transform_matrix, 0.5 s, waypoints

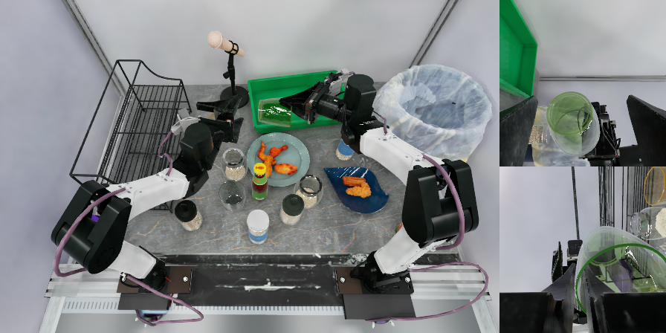R 420 -64 284, 57 82 -12, -6 -10 -99, 7. L 411 71 260, 97 -25 -3, 2 -2 100, 87. Camera -115 15 860, 50 3 -87, 1 -100 -3
right matrix: 0.822 -0.064 0.566 0.420 -0.570 -0.096 0.816 -0.064 0.002 -0.993 -0.115 0.284; gripper: 0.007
left matrix: 0.252 0.023 0.967 0.411 0.968 -0.015 -0.252 0.071 0.009 1.000 -0.026 0.260; gripper: 0.087

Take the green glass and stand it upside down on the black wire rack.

right matrix: 0.831 -0.001 0.556 0.417 -0.555 -0.062 0.830 -0.057 0.033 -0.998 -0.052 0.309; gripper: 0.000
left matrix: 0.252 0.001 0.968 0.411 0.968 -0.001 -0.252 0.071 0.001 1.000 -0.001 0.268
